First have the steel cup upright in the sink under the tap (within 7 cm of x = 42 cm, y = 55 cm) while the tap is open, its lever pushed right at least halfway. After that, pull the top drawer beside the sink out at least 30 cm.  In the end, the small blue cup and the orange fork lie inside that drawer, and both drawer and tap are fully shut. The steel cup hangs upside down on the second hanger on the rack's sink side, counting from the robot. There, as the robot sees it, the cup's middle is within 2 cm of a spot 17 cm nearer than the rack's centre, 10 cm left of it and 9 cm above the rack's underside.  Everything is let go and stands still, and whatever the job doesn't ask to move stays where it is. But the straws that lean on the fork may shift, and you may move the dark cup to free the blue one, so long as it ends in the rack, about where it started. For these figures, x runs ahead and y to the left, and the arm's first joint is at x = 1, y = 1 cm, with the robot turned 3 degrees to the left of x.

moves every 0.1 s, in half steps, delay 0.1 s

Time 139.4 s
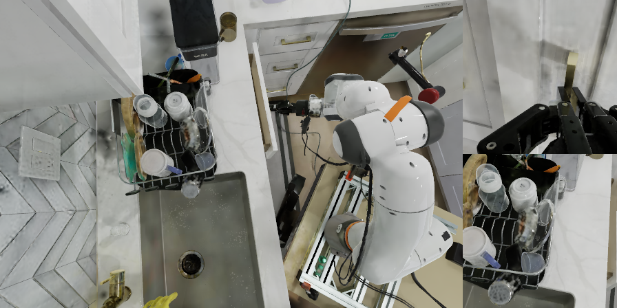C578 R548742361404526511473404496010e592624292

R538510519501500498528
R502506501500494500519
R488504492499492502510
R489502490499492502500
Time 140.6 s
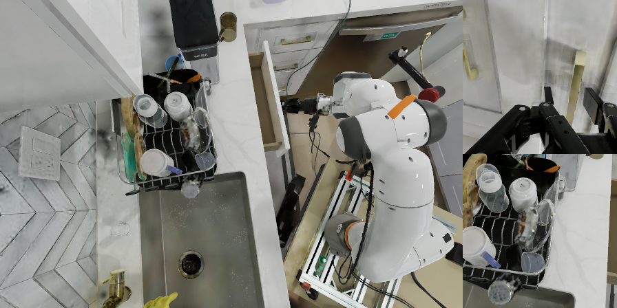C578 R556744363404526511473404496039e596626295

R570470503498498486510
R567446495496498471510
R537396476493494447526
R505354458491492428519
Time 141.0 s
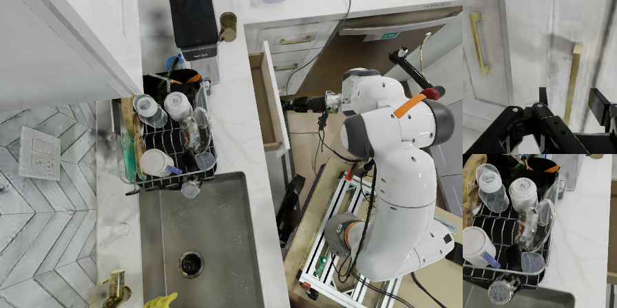C578 R568741363407537507463407496051e596619290

R480328441493492416533
R467316428494494412523
R460352422500496411518
R464394424503498412509
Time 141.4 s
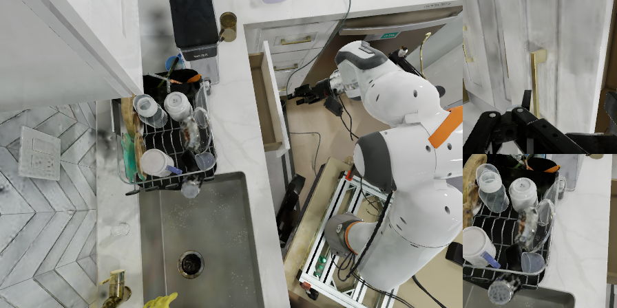C578 R565717358435576496425435494084e590597270

R464440433508498412500
R464468442511498414500
R464482451513496415500
R462486459512496417500
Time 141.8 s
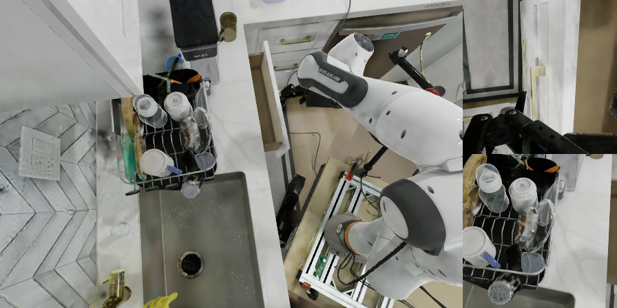C578 R560709350479598495403479488088e589586252

R466502470511496436500
R469514482511498454500
R485542495505500485500
R495564502500502504500
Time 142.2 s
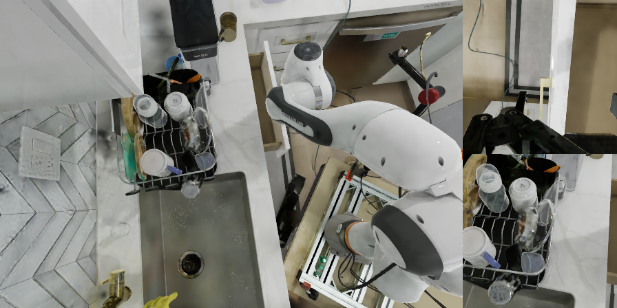C578 R554711344508600499401508485088e583587248

R498578508498502521500
R492588507498502535500
R493586505500500536500
R496578503501500534500
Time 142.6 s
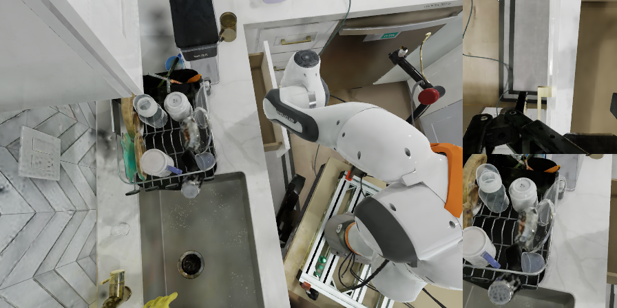C578 R555722345498600496401497486088e580590252

R507550504502500523500
R518526504505500513500
R525508508505500507500
R526500506506498505500
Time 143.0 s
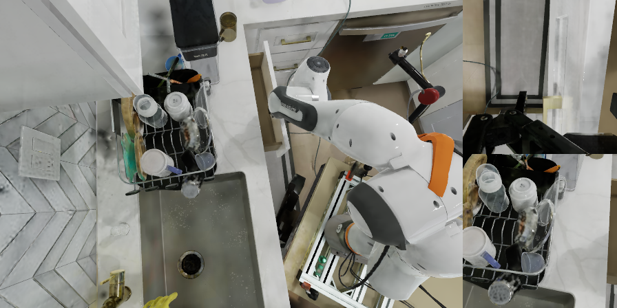C578 R558729346492600495401491487088e579593256

R531498504507498504500
R538496503505500503500
R547496503507500499500
R558494504506498496500
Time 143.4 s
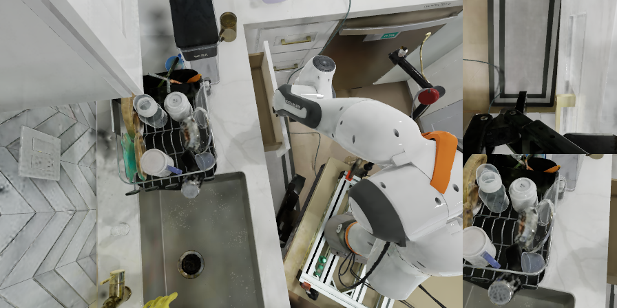C578 R563729347492600495401492487088e580593257

R581492507507498495500
R600492509506498492500
R619492512508500488493
R632490514508500488493
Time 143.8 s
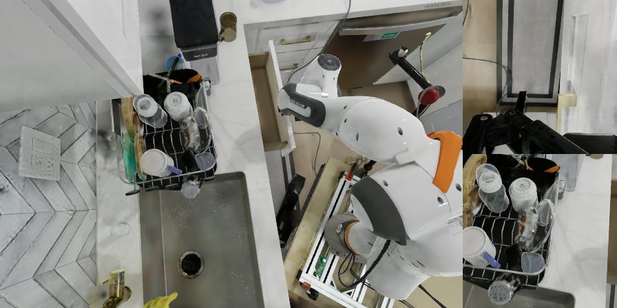C578 R570729348496600496401495486087e581592258

R640492514509500487482
R647494515508498484487
R643494513508498484479
R641498512508498484489
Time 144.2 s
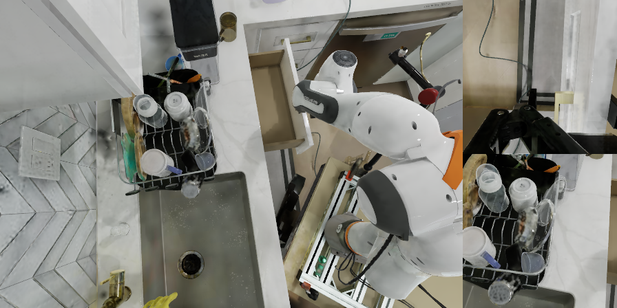C578 R588727351504600497401503487068e584591258

R623500509507496486490
R613502507506496487500
R573504501504496491500
R541506498504496496500
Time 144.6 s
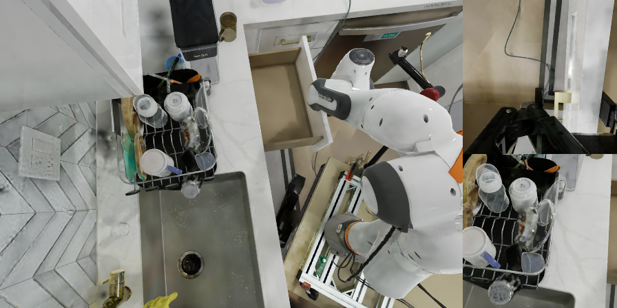C578 R606726353511599499401511487057e586591260

R515506496505496498500
R501504498504496500500
R498502499504496500500
R498502499504496500500
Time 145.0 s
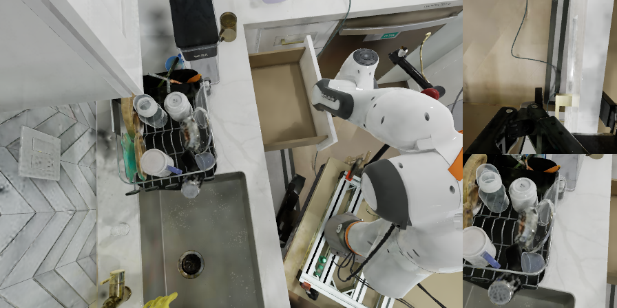C578 R609727353513599498402512487057e587592261

R498502499504496502500
hold
hold
hold
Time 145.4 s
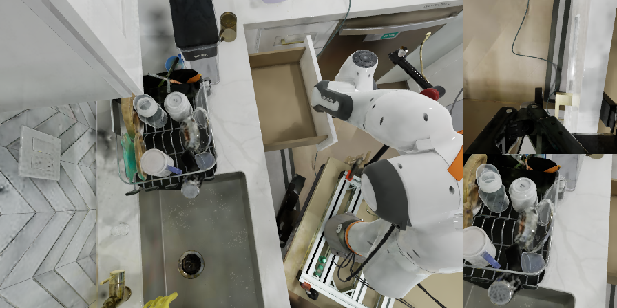C578 R610727353513599500402513485058e587591261

R497498496
R497498496
R480460495
R462422490
R432392475
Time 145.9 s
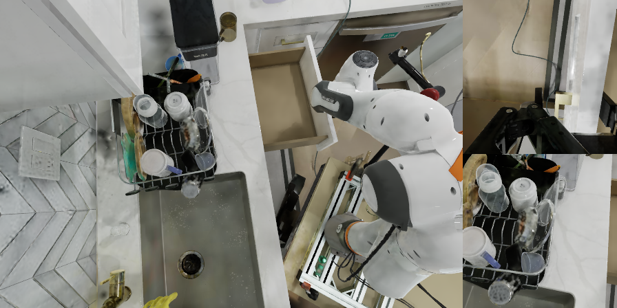C578 R609725354514599501402514484058e588589258

R403378457
R381380434496502507500
R371386418496502507500
R370390411496502509500
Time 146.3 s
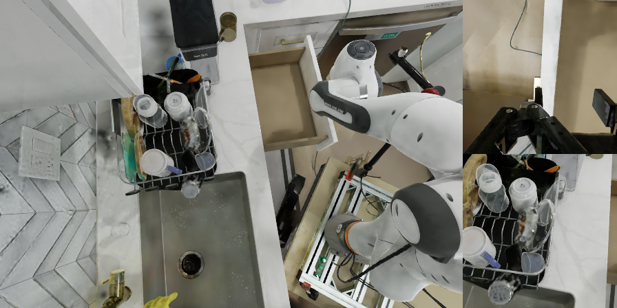C578 R596710350514599503403515483058e596583249

R372390407496504509500
R377388410496504509500
R380386414496504507500
R383388417
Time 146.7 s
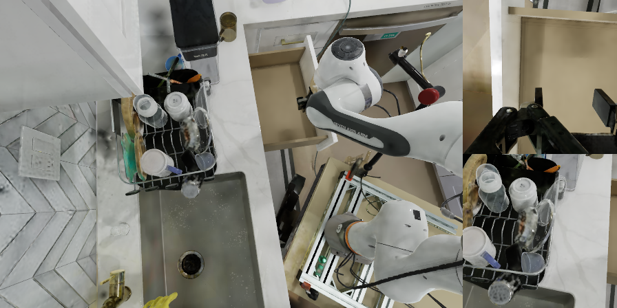C578 R573694337510600502402510480058e614578239

R385388421497504501500
R385394425499504497500
R384400427500502496500
R383410426499504493500
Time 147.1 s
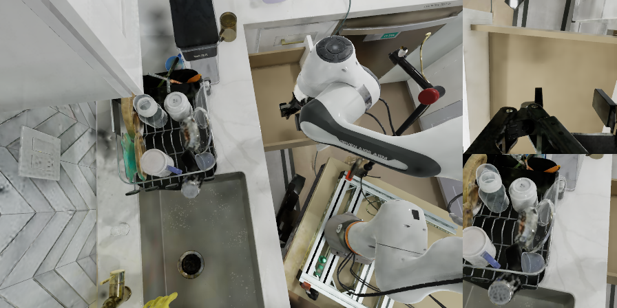C578 R553679324506600501403506478058e621577235

R379420424500504491500
R372432421498504490500
R366440416497504492500
R361448416496506489500
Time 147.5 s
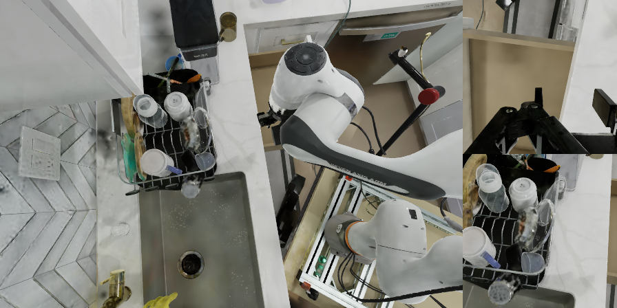C578 R536670314506600503403507475058e620577234

R357452418496506489500
R355456419497506487500
R351458422497506487500
R356472431497508487500
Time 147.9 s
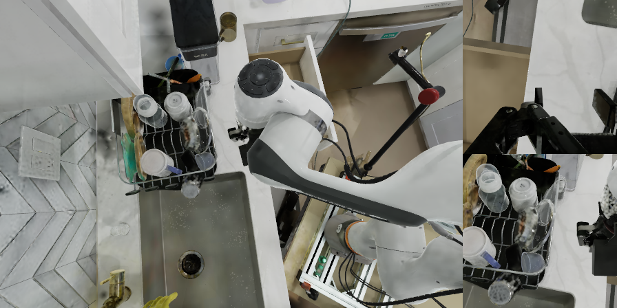C578 R516662300507600503404507473058e610577233

R358486439498508486500
R366510456498512486500
R369528467498514486500
R372542475499516484500
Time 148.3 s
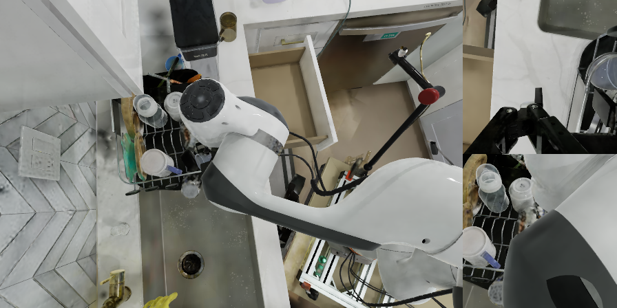C578 R494661290509600504404509474058e593580232

R374548480499516484500
R407536485498514486500
R438522490499510488500
R468506493497508492500
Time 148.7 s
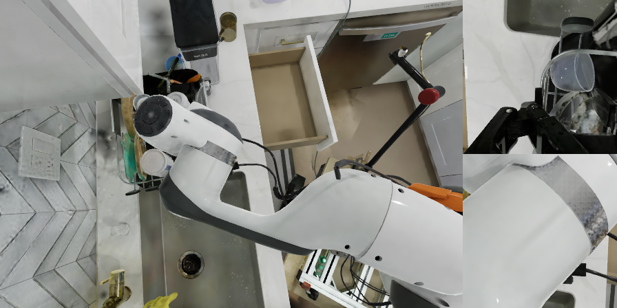C578 R480667288513599504403513478058e579585232

R485496490496508494500
R492492489496508496500
R495494488496508496500
R495500491496506496500
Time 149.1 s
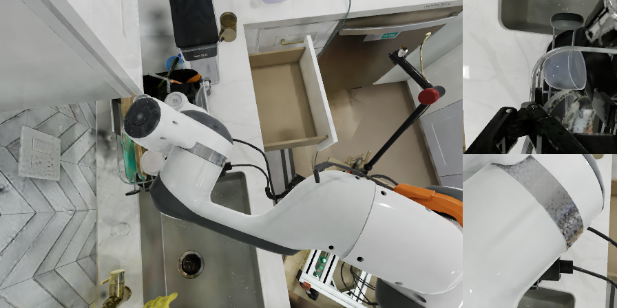C578 R479667288513599504403514479058e576587232

R494504495498504495500
R495506497
R496504500
hold
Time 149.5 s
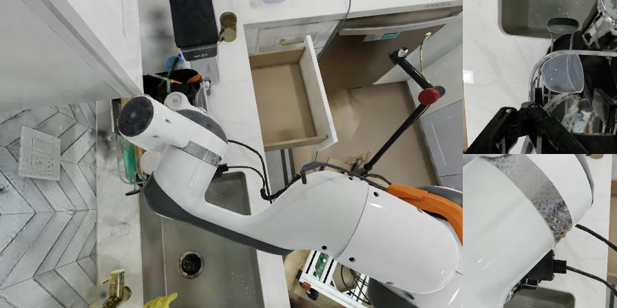C578 R478667287516599502403516481058e574588232

hold
R503496499
R504496500
R504498497
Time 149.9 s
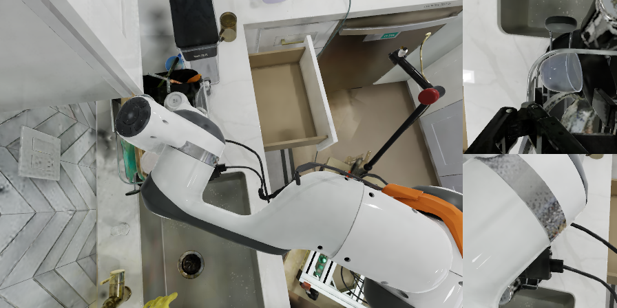C578 R477667287516599503403516481058e573588232

R504498497
R504498497
R504498497
R504498497
R504498497
R504498497
R504500497
R504500497
R504502497
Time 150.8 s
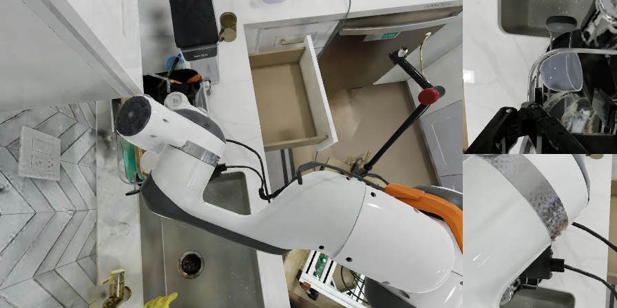C578 R477666287516599502403516481058e573588232

R504504497
R503504499
hold
hold
hold
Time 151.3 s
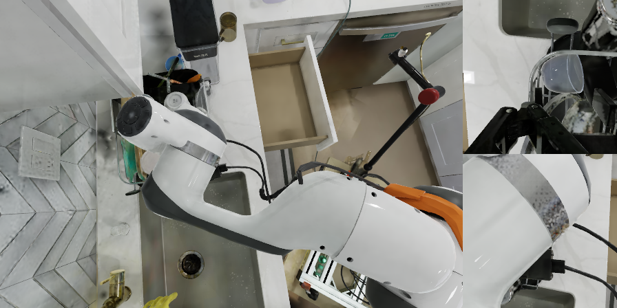C578 R478667287516599502403516481058e573588232

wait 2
R496520503
R496540503
R494558504501502503500
R491570505
R490554506
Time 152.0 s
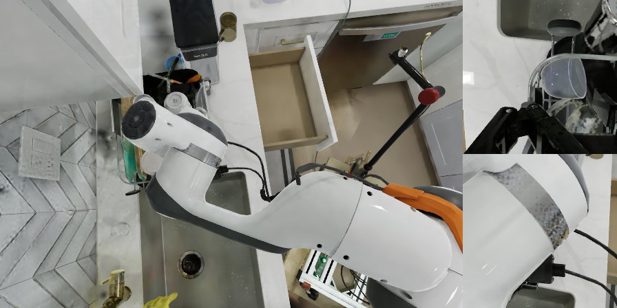C578 R479673287516599502403516480058e573588232

R490534506
R488516507
R486510506
R488510507
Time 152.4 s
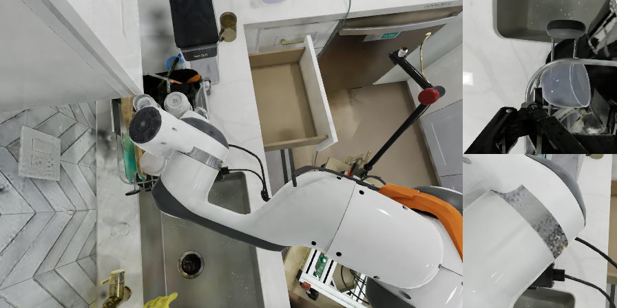C578 R479676287516599502403516480058e573588232

R488510507
R479510505
R474510503
R468508502
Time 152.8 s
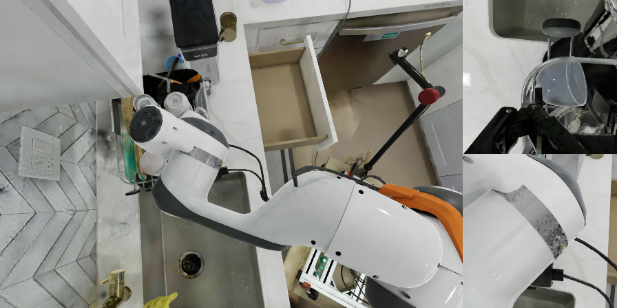C578 R477676286515599501403515481058e572589232

R462506501
R465500503
R473496505
R494488508502500496500
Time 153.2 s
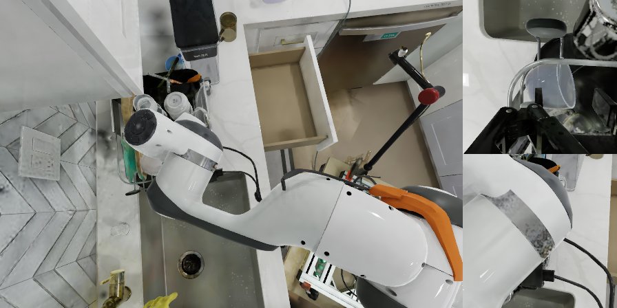C578 R474678286515599502403515481058e570590232

R511480510501498494500
R518478509503494486500
R521476508505488480500
R518476509508484475500
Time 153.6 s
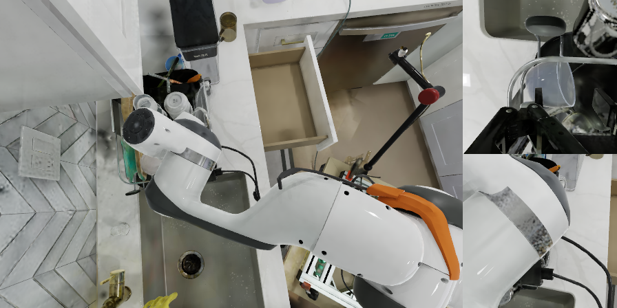C578 R475677286516599501403516481058e569591232

R514480512509480473500
R510484512509484478500
R505488513506488483500
R503488513506492487500
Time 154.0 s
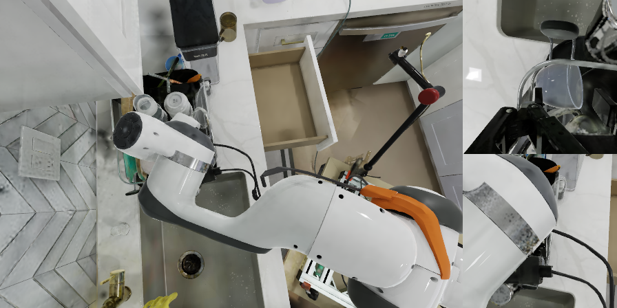C578 R477676286524597504406524477058e568592232

R505486513505492489500
R505484513507492490500
R506484514506494492500
R504488511505496494500
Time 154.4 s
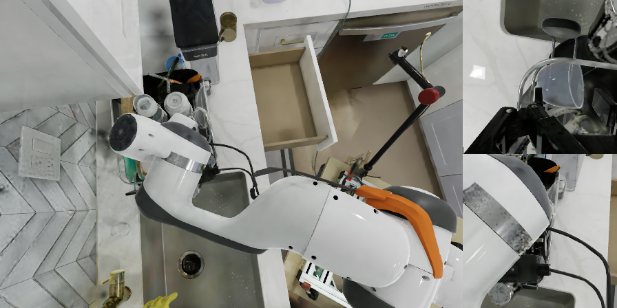C578 R477675287527596506407527475058e566593232

R502492505503496495500
R501498503
hold
hold
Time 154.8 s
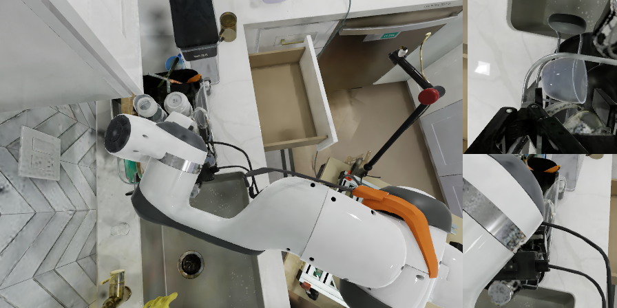C578 R477674287529596507408529474058e565594232

hold
hold
hold
hold
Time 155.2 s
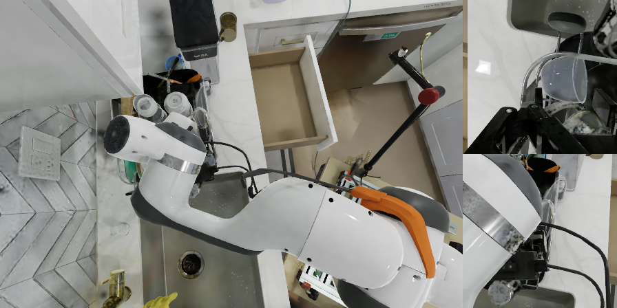C578 R477675288529595507408530474058e565594232

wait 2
R504510500
R509522500
R511534501
R513542502
R510544503
R507540504
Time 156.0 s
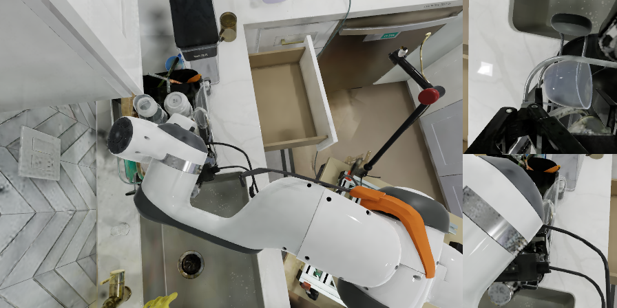C578 R479678288530595507409531474058e565594232

R507534504
R505530503
R504524502
R504518502
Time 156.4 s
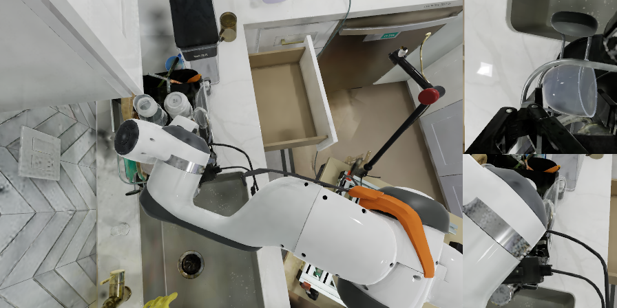C578 R480681288531595507409531474057e565594232

R501512503
R501510503
R501508503
R502506501
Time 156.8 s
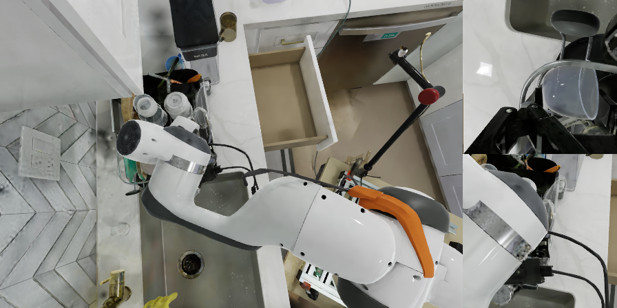C578 R480683288530595507409531474057e565594232

R503502499
R504498497
R502496496
R502496496
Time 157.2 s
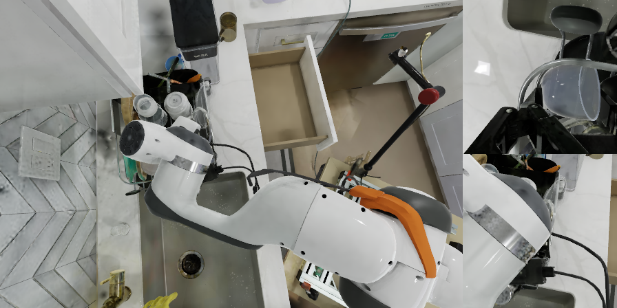C578 R480684289529595507408530474057e565593232

R502498496
hold
hold
hold
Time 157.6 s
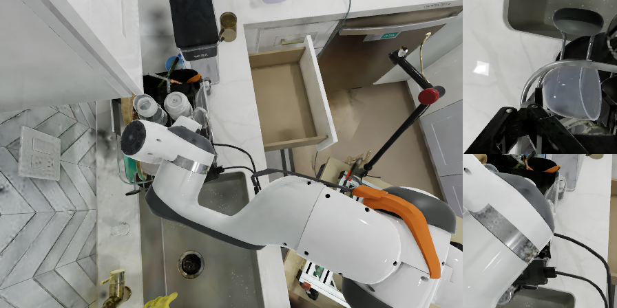C578 R480683288528596507408529473057e566593232

hold
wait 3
R498500499500502500460
R498500499500502500460
R500500500500502500460
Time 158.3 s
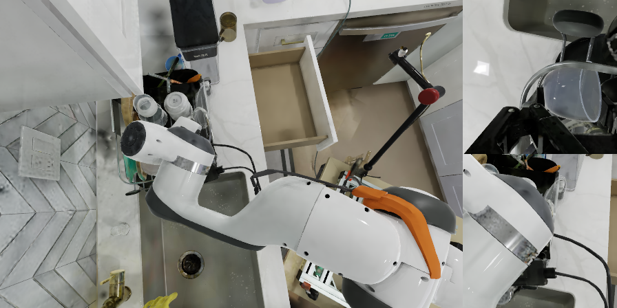C578 R480683288529596507408530473049e566593232

R498500499500502500460
R498500499500500500460
R498500499500500500460
hold
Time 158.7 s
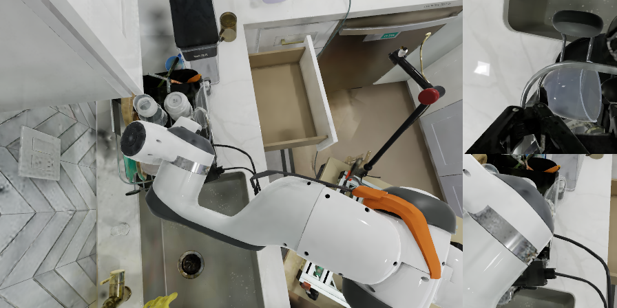C578 R480683288529596507408530474049e566593232

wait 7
R497486501
R495472502
R492458503
R491446505
R495432506
R499424506
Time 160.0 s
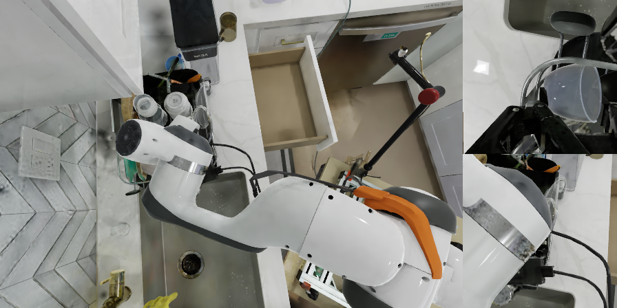C578 R479678288528596508408529474048e566593232

R503414508
R505410507
R517396511498500499490
R527386513
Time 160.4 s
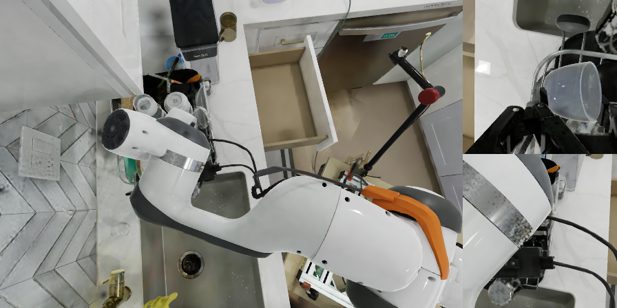C578 R479665288527596507407528475048e569591232

R568408529496502512490
R603436544494504521490
R643476558489504530490
R669508564487504536490
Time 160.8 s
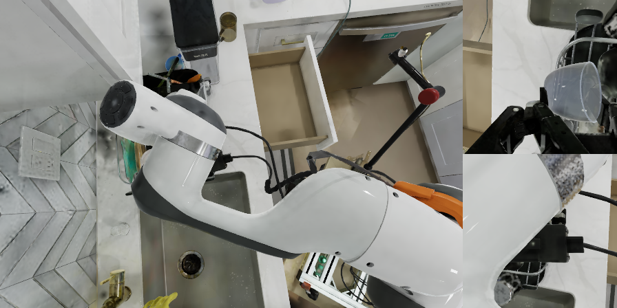C578 R488652294520598506404521479048e580586233

R678542564486496533490
R675566557488490530490
R659588557492482521490
R647602559495476515490
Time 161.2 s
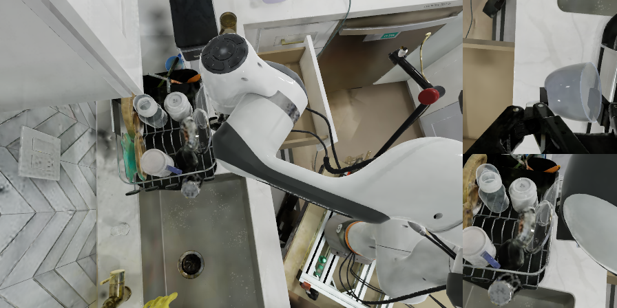C578 R513657307506600501402506479048e601578234

R636610563496474509490
R633610570496472507490
R628610575499472506490
R625608577499472506490
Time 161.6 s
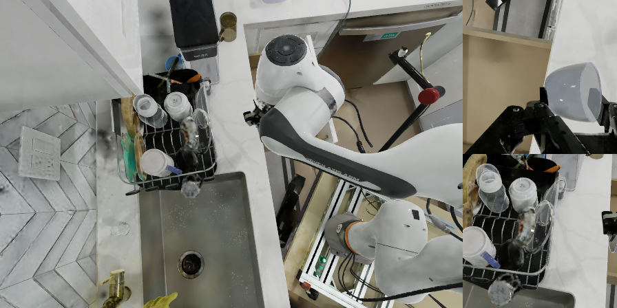C578 R531671317504600500405503469048e611577235

R616616573499474506490
R605624572500476504490
R589640569498478504490
R575654564498480504490
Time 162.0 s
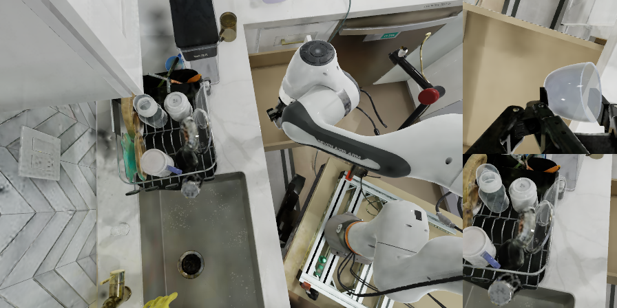C578 R548688327501600500409501458048e611578237

R563668562499482502490
R557676564501484498490
R557680566504486497490
R556680568504486497490
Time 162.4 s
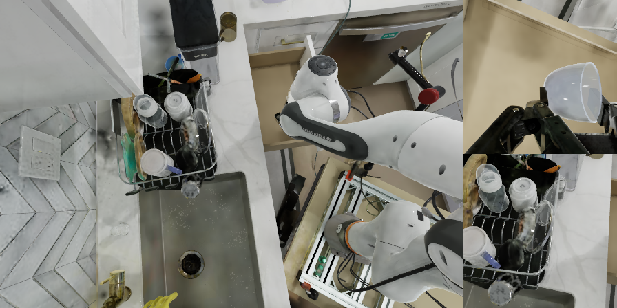C578 R557711333499600498413498451048e597581244

R547664559504488496490
R539646553504490497490
R520614546504492497490
R509588540504494500490
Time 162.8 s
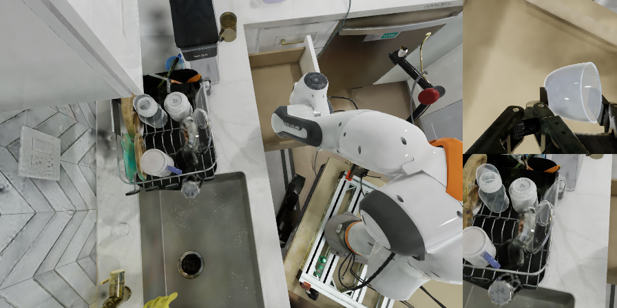C578 R564735337501600497415499447048e581590254

R504562538
R503546535
R505526531
R507514530
